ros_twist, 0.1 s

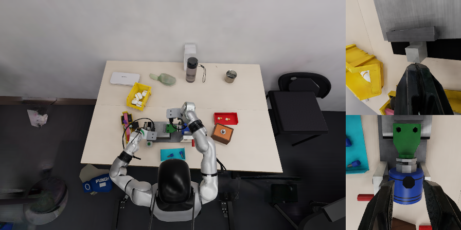R 361 -39 180, 1 24 -97, 100 -5 -1, 31. L 367 166 72, 56 -18 -81, -78 23 -58, 0. Camera 2 0 1058, 41 0 -91, -4 -100 -2

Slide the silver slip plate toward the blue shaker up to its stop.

right_twist: {linear: {x: 0.000, y: 0.000, z: 0.000}, angular: {x: 0.00, y: 0.00, z: 0.00}}
right_gripper: {position: 0.032}
left_twist: {linear: {x: -0.002, y: -0.008, z: 0.003}, angular: {x: 0.00, y: 0.00, z: 0.00}}
left_gripper: {position: 0.000}
